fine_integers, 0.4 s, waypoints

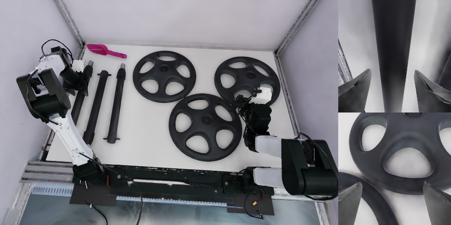R 350 -311 86, 97 -8 -24, -10 -99 -8, 89. L 387 480 29, 20 0 -98, 0 -100 0, 63. Camera -107 9 825, 46 2 -89, 6 -100 0
35015,-31090,8555,24618,-1964,19381,8878,38653,48026,2905,-31233,-10,-3091,6312

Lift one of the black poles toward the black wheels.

35020,-31090,8565,24614,-1964,19386,8878,38388,47945,2019,-31251,-22,-3109,6260
